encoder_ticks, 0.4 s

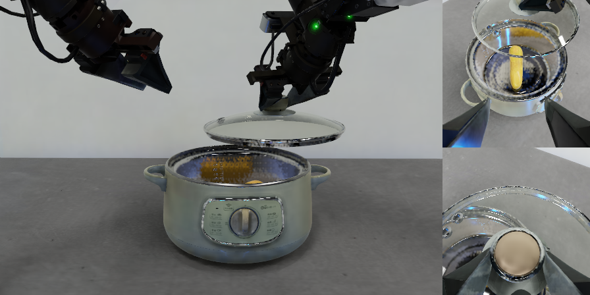R joints 31 86 75 -30 3 0, 391 -100 228, 66 32 -68, 45 -89 1, 46. L joints -44 61 66 -44 -1 0, 237 82 275, 55 -52 -65, -68 -73 1, 51. Camera -334 -15 334, 97 1 -24, 1 -100 0
2396,3027,2906,1706,2080,2048,46,1551,2738,2799,1546,2040,2049,51

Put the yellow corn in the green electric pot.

2481,3032,2870,1738,2073,2048,1,1552,2738,2796,1548,2040,2048,52
